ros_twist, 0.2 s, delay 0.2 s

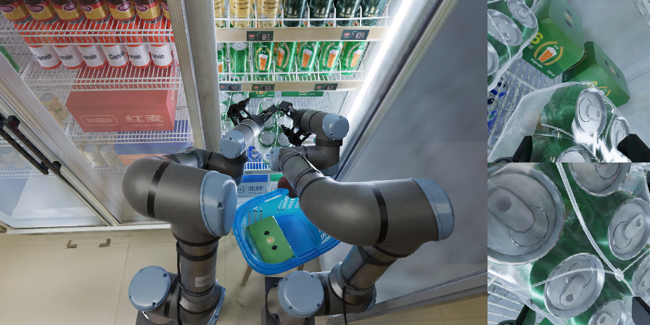R 632 -198 136, 69 36 -63, 26 69 68, 88. L 624 -115 152, 82 -38 -43, 8 -67 74, 88. Camera -135 -36 984, 54 0 -84, 3 -100 2

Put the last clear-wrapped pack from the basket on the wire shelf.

right_twist: {linear: {x: 0.028, y: 0.003, z: -0.003}, angular: {x: -0.02, y: -0.04, z: 0.00}}
right_gripper: {position: 0.088}
left_twist: {linear: {x: 0.025, y: 0.002, z: -0.005}, angular: {x: 0.01, y: -0.06, z: 0.01}}
left_gripper: {position: 0.088}
